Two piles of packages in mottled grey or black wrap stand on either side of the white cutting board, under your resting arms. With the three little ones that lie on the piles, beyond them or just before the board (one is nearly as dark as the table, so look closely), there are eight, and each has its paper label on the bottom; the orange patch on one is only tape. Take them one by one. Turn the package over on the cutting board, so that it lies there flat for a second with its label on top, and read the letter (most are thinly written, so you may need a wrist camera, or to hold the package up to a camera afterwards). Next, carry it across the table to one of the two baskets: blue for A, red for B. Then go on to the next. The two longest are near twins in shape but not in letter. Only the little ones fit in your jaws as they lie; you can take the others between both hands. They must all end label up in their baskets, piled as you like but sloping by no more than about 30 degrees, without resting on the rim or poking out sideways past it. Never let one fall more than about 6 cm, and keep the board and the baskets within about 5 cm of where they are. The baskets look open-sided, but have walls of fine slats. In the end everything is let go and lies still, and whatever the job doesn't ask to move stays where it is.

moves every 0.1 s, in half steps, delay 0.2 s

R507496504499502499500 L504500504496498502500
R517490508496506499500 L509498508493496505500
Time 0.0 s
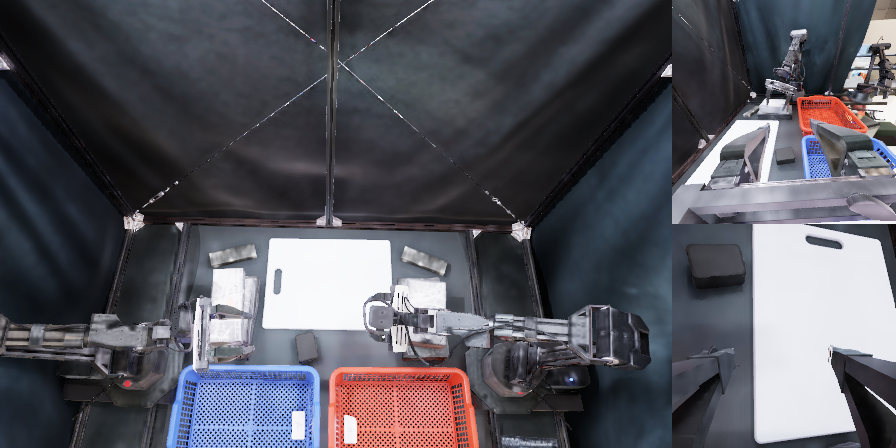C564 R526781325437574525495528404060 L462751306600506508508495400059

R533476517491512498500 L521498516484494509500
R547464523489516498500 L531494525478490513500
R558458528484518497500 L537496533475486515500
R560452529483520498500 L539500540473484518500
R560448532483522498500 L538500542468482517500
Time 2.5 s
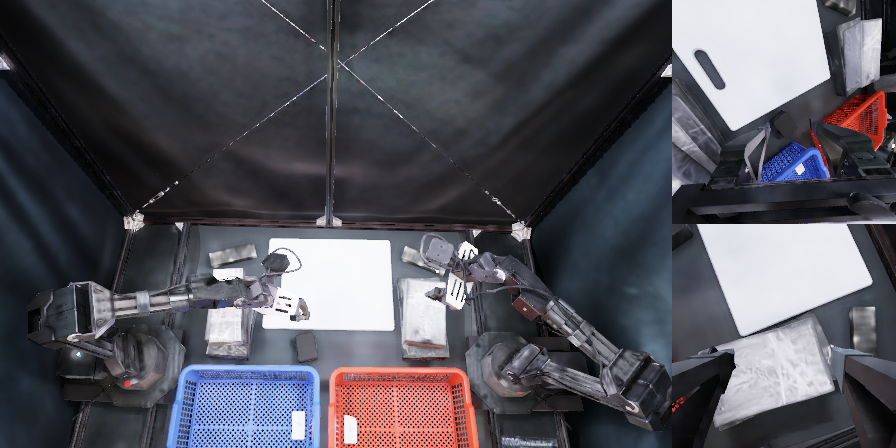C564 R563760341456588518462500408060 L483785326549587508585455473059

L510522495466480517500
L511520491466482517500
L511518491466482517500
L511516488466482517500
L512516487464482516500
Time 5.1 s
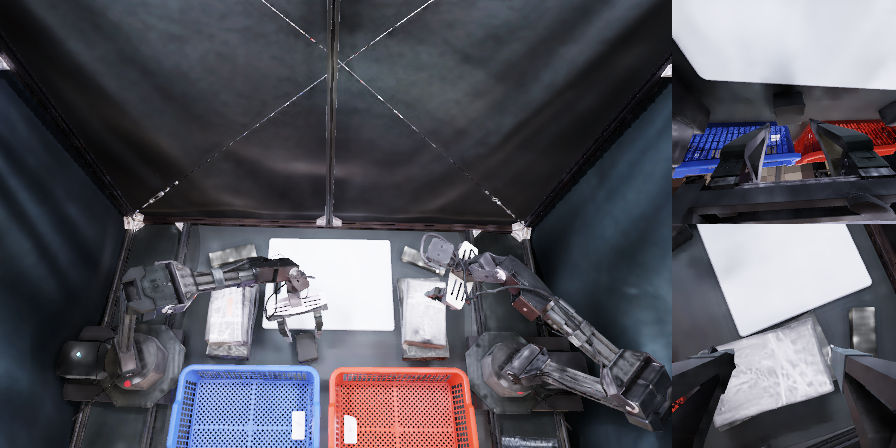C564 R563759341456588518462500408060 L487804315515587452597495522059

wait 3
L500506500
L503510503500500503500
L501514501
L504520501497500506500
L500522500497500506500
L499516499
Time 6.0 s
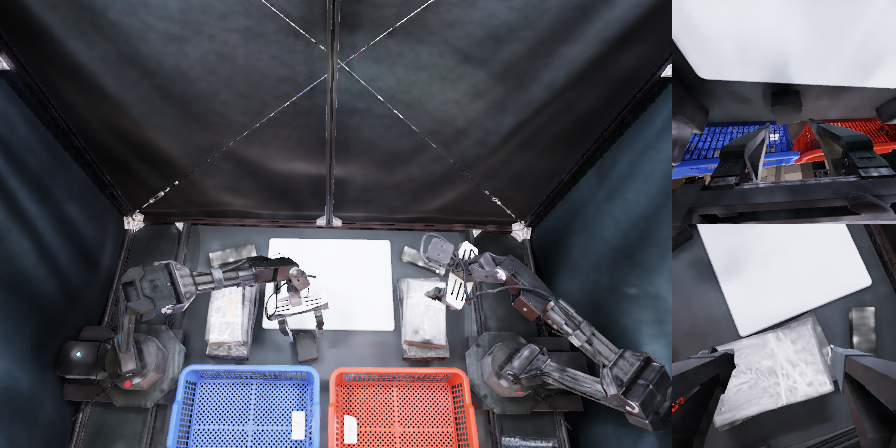C564 R563759341456588518462500408060 L488803316516587453597494522059

L499514499
L497514500
L499514501
L497516500
L499510499
L500504497
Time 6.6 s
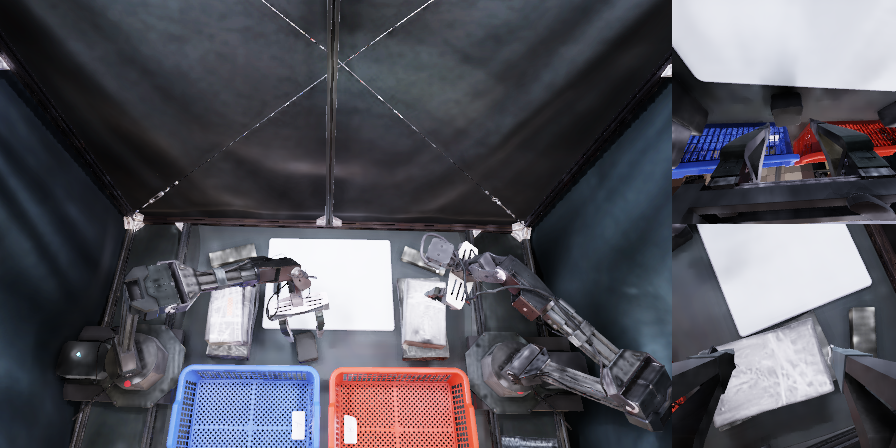C564 R563759341456588518462500408060 L488805316515587452598496522059

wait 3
L500504500
L500506500
L501510499500500503500
L500514503500498503500
L500516500
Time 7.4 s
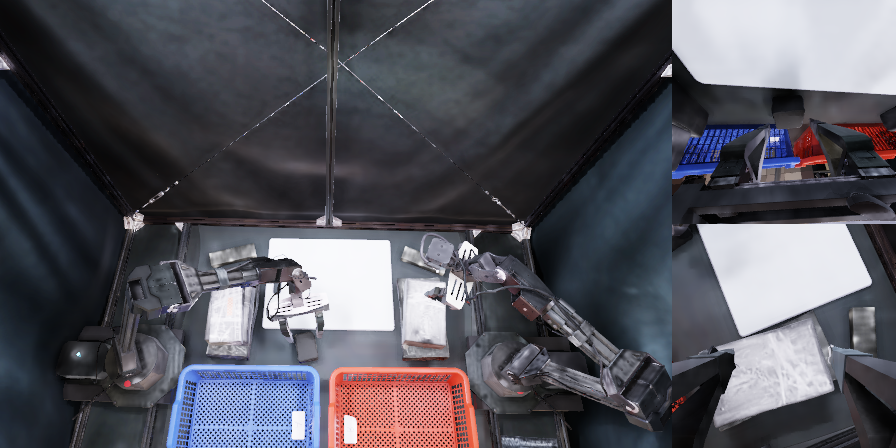C564 R563759341456588518462500408060 L488806316514587452598497522059

L500516500499498501500
L500516500497496503500
L499518499
L500516500
L499518501499496501500
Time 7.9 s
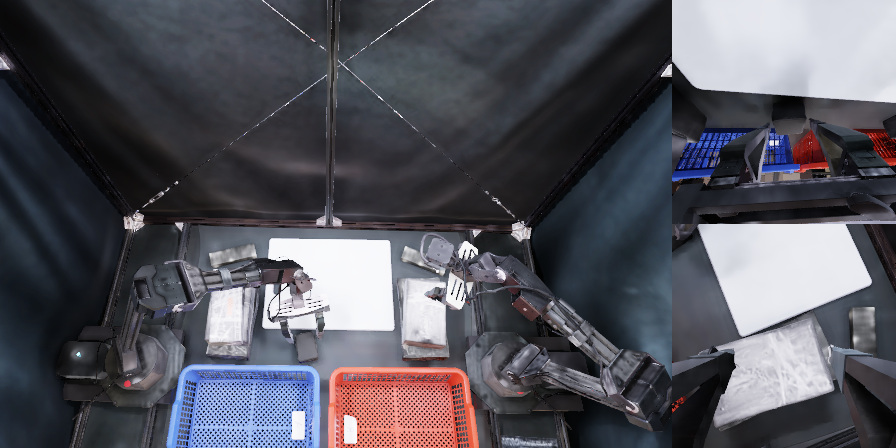C564 R563759341456588518462500408060 L488809316512587452597499523059

L499514501
L499512501499496501500
L497510500
L496508499
L496506499
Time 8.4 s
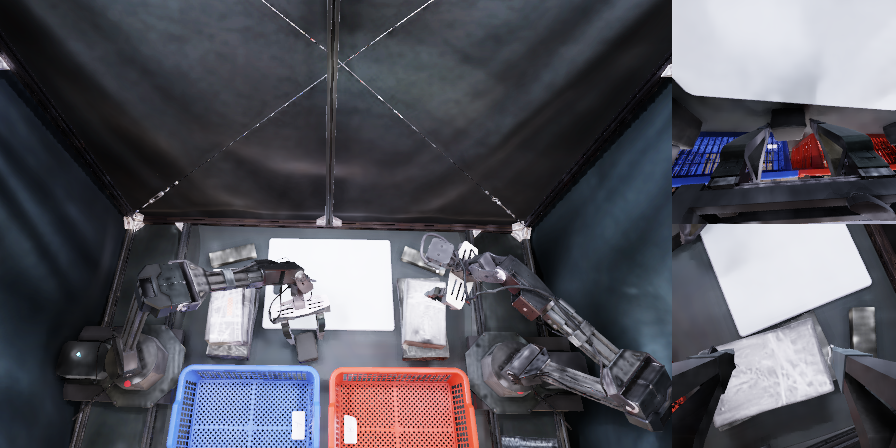C564 R563759341456588518462500408060 L488812316513586451597500525059

L496504499
L494504500
L493504499
L493504499
L496502499
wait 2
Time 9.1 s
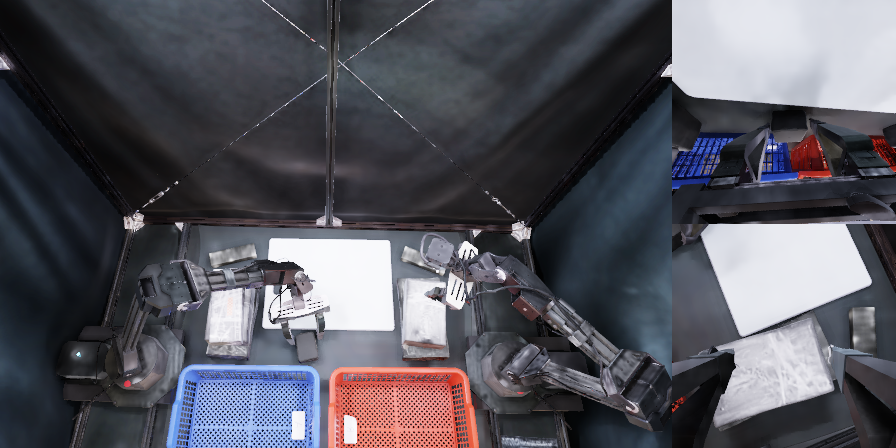C564 R563759341456588518462500408060 L488813316513586451597500526059

L499498499499500501494
L499500499499500501494
L501500501500500500488
L501498501500500500488
L501498501500500500488
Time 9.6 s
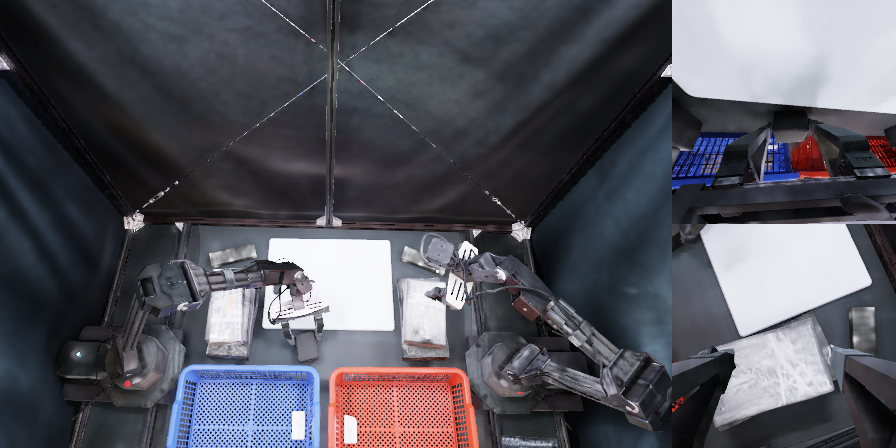C564 R563759341456588518462500408060 L488813316512586451597501526054

L501500501500500500494
L501500501500500500494
L501500501500500500494
L501498501500500500504
L501500501
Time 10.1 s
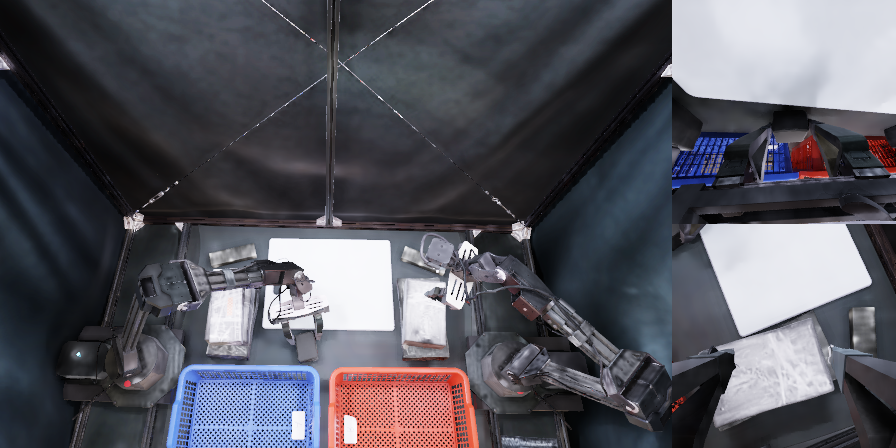C564 R563759341456588518462500408060 L488813316512586451597501526053

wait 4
L500490500
L500482500
L500464508508502500500
L507448517518504498500
L510436531531508496500
L513440536539510495500
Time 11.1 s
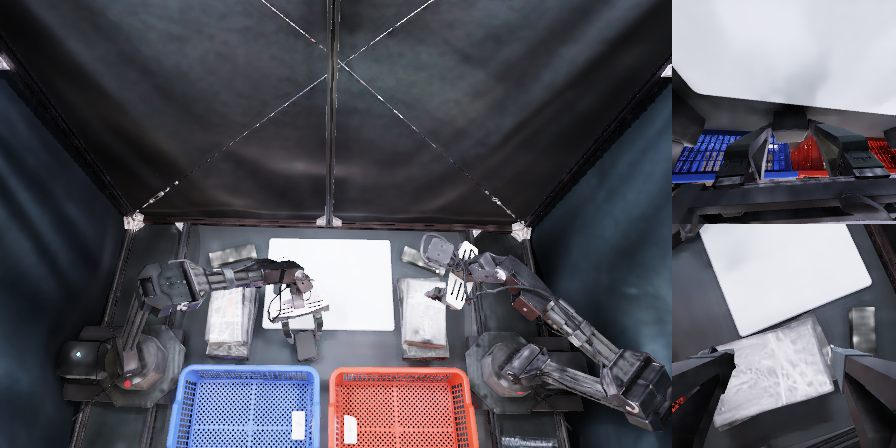C564 R563759341456588518462500408060 L487811317511587452596503527053

L516446539546514493500
L516452539548514492500
L516456542549514493500
L519456544549514493500
L519458544549514493500
